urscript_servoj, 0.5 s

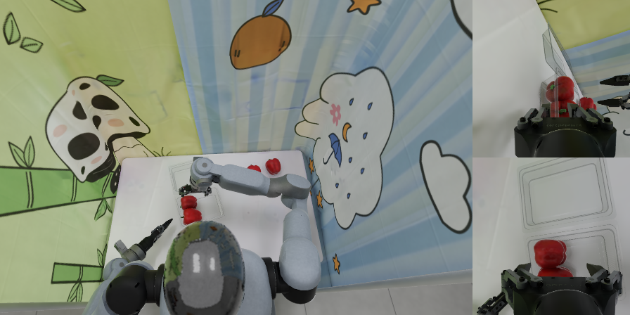R joints -7 79 -45 95 152 -19 87, 387 123 141, 3 23 -97, 8 -97 -23, 96. L joints 126 -53 -45 -110 -91 23 25, 292 240 82, 74 -57 -35, 10 -42 90, 31. Camera -44 -47 1294, 48 -3 -88, -5 -100 0
servoj([-0.1165, 1.3766, -0.7864, 1.6643, 2.6472, -0.3281, 1.5167]) # right
rq_move(13) # right
servoj([2.1967, -0.9334, -0.7857, -1.9244, -1.5946, 0.4010, 0.4284]) # left
rq_move(178) # left

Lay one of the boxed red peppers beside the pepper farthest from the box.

servoj([-0.0121, 1.4119, -0.9122, 1.5784, 2.7442, -0.3047, 1.4217]) # right
servoj([2.1591, -0.9020, -0.7273, -1.8957, -1.6179, 0.3606, 0.4282]) # left
rq_move(180) # left
